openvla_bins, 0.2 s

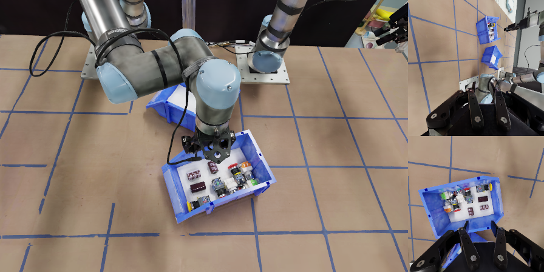R 7 50 652, -6 48 87, -99 11 -13, 61. L 551 -310 700, -75 34 57, -67 -36 -66, 40. Camera 807, 6 -49 -87

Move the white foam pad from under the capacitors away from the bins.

142 95 150 125 147 160 149 128 128 128 128 128 128 115
